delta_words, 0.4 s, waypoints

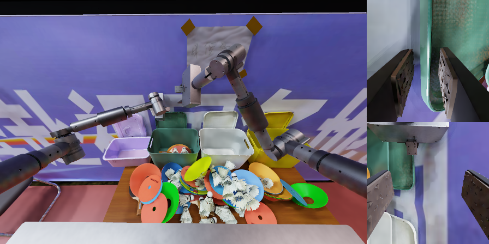R -15 267 567, -37 60 71, 1 -76 65, 62. L -144 474 729, -2 74 67, 2 67 -74, 21. Base. Camera 793, 0 61 79, 100 1 0

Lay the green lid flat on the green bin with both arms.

R up 3 near 1 open 1 L right 2 down 3 close 21 B500500501
